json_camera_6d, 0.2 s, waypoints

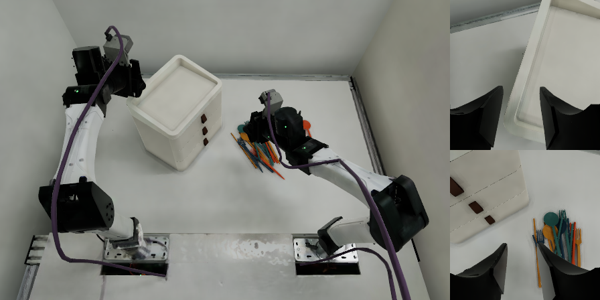R 86 -78 918, -51 -48 71, 86 -33 39, 34. L -272 -205 851, 27 -49 83, 96 24 -17, 45. Camera 964, 2 -50 -87
{"right": {"position": [0.086, -0.078, 0.918], "rotation": [-0.050, -0.811, -0.582, 0.859, -0.332, 0.390], "gripper": 0.034}, "left": {"position": [-0.272, -0.205, 0.851], "rotation": [0.114, -0.841, -0.528, 0.956, 0.237, -0.172], "gripper": 0.045}}

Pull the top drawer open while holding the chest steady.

{"right": {"position": [0.052, -0.088, 0.915], "rotation": [-0.073, -0.734, -0.675, 0.816, -0.433, 0.382], "gripper": 0.034}, "left": {"position": [-0.264, -0.217, 0.855], "rotation": [0.209, -0.819, -0.534, 0.899, 0.376, -0.225], "gripper": 0.045}}
